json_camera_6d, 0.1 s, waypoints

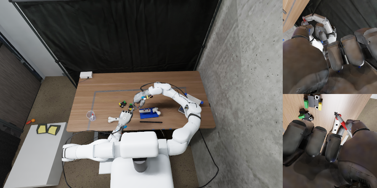R -36 126 1333, 1 74 68, 88 32 -36, 5, tips -55 -157 227, -54 -169 228, -30 -144 134, -9 -147 131, 10 -154 123. L -79 147 1273, 18 -38 91, 7 -92 -40, 16, tips -58 155 221, -57 179 222, -30 153 127, -9 155 123, 10 161 115. Camera 1392, -1 -54 -84
{"right": {"position": [-0.036, 0.126, 1.333], "rotation": [0.478, -0.597, 0.644, 0.878, 0.315, -0.359], "gripper": 0.005, "thumb": [-0.055, -0.157, 0.227], "index": [-0.054, -0.169, 0.228], "middle": [-0.030, -0.144, 0.134], "ring": [-0.009, -0.147, 0.131], "little": [0.010, -0.154, 0.123]}, "left": {"position": [-0.079, 0.147, 1.273], "rotation": [-0.981, -0.137, 0.139, 0.071, -0.915, -0.396], "gripper": 0.016, "thumb": [-0.058, 0.155, 0.221], "index": [-0.057, 0.179, 0.222], "middle": [-0.030, 0.153, 0.127], "ring": [-0.009, 0.155, 0.123], "little": [0.010, 0.161, 0.115]}}

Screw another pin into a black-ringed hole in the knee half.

{"right": {"position": [-0.052, 0.127, 1.330], "rotation": [0.474, -0.589, 0.655, 0.881, 0.316, -0.354], "gripper": 0.002, "thumb": [-0.055, -0.157, 0.227], "index": [-0.054, -0.168, 0.228], "middle": [-0.030, -0.144, 0.134], "ring": [-0.009, -0.147, 0.131], "little": [0.010, -0.154, 0.122]}, "left": {"position": [-0.084, 0.150, 1.269], "rotation": [-0.983, -0.107, 0.148, 0.034, -0.904, -0.426], "gripper": 0.018, "thumb": [-0.058, 0.155, 0.221], "index": [-0.057, 0.179, 0.222], "middle": [-0.030, 0.153, 0.127], "ring": [-0.009, 0.155, 0.123], "little": [0.010, 0.161, 0.115]}}
